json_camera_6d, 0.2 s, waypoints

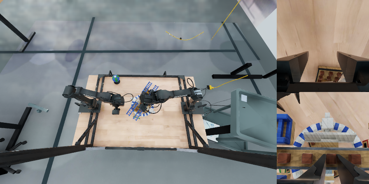R 44 74 883, -42 11 90, 55 -76 35, 13. L -177 138 1003, 26 40 88, 3 -91 40, 55. Camera 1046, 0 -41 -91
{"right": {"position": [0.044, 0.074, 0.883], "rotation": [-0.719, -0.645, -0.258, 0.552, -0.756, 0.352], "gripper": 0.013}, "left": {"position": [-0.177, 0.138, 1.003], "rotation": [-0.965, 0.077, 0.252, 0.033, -0.914, 0.404], "gripper": 0.055}}

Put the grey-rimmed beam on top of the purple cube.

{"right": {"position": [0.045, 0.077, 0.888], "rotation": [-0.729, -0.636, -0.252, 0.545, -0.763, 0.347], "gripper": 0.000}, "left": {"position": [-0.177, 0.138, 1.003], "rotation": [-0.964, 0.078, 0.253, 0.032, -0.914, 0.405], "gripper": 0.055}}
